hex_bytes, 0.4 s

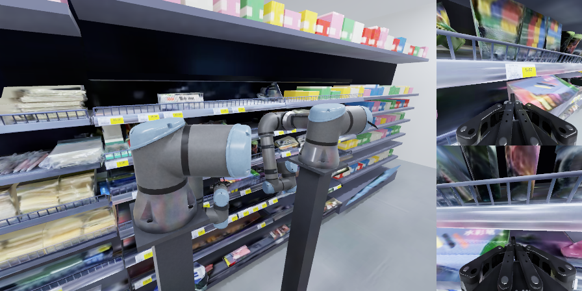R 282 605 1234, -56 43 71, 80 6 60, 0. L 8 600 1040, -2 28 96, 99 -16 6, 0. Camera 732, 0 31 95, 100 0 0

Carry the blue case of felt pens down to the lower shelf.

8057F783E7F382D801FFD8037CE8457F2825821FEC
